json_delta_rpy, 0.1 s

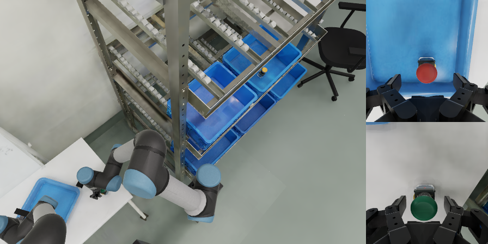R 405 149 65, 0 0 -100, 43 -90 0, 62. L 471 513 105, 0 0 -100, -87 -49 0, 85. Camera -139 68 1476, 32 -34 -88, -72 -69 0

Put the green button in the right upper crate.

{"right": {"grip": 0.24}, "left": {"grip": 0.99}}
